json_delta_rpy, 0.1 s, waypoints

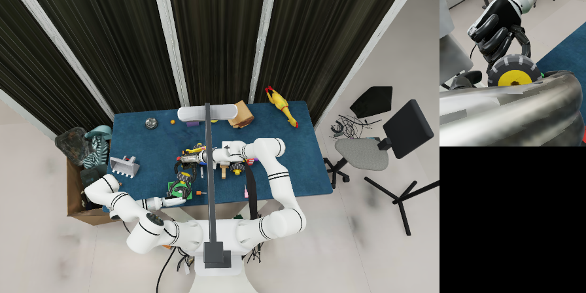R 297 150 176, -74 43 -52, 60 77 -23, 90, tips -9 67 143, -17 146 151, -18 82 83, -33 77 73, -53 77 67. L 276 161 159, 93 -31 -21, -35 -91 -22, 24, tips -5 94 135, 14 115 159, 19 77 104, 39 77 99, 54 76 80. Camera -154 7 1356, 45 -3 -89, -6 -100 0

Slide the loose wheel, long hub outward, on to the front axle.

{"right": {"position": {"x": 21.1, "y": -11.6, "z": 12.4}, "rotation": {"roll": -0.2, "pitch": -1.4, "yaw": 0.4}, "grip": 0.98, "thumb": {"thumb_x": 0.0, "thumb_y": 0.3, "thumb_z": -0.1}, "index": {"index_x": 0.0, "index_y": -0.3, "index_z": 0.0}}, "left": {"position": {"x": -0.5, "y": -0.5, "z": 0.6}, "rotation": {"roll": 0.0, "pitch": -0.1, "yaw": -0.4}, "grip": 0.00, "index": {"index_x": 0.0, "index_y": -0.7, "index_z": -0.2}, "ring": {"ring_x": -0.1, "ring_y": 0.0, "ring_z": -0.2}}}
